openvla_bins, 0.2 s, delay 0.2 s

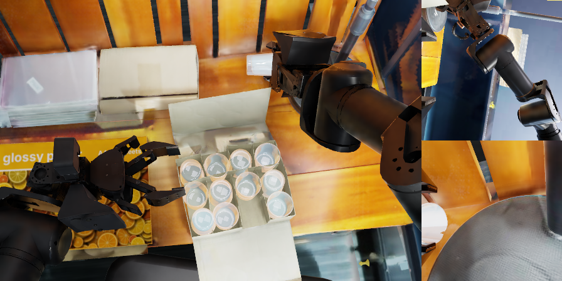R 131 -169 1035, -29 -32 90, -2 95 32, 59. L -53 50 806, 99 -12 -2, 10 90 -42, 66. Camera 974, 0 -29 -96

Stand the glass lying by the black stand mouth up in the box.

128 128 128 128 128 128 140 124 124 125 127 129 129 161
